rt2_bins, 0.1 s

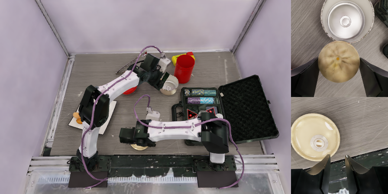R 102 12 97, 46 -14 -88, -26 -97 2, 24. L 412 -41 132, 46 -48 -74, -72 -70 1, 64. Camera -167 5 971, 50 2 -87, 0 -100 -3

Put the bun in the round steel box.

0 128 128 128 128 128 128 185 126 123 128 127 128 127 187
